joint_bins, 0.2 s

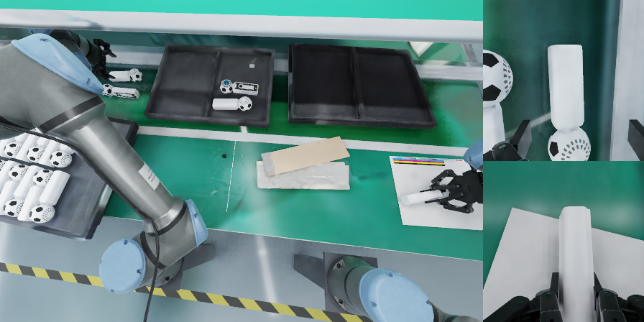R joints -125 -104 -122 -63 109 -146, 289 -562 37, -8 45 -89, 96 28 6, 30. L joints -49 -132 -78 -42 75 -52, 736 676 83, 40 -1 -92, 92 0 40, 88. Camera 82 5 760, 36 9 -93, 11 -99 -5

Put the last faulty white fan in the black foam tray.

121 139 117 145 145 141 0 128 128 128 128 128 128 255
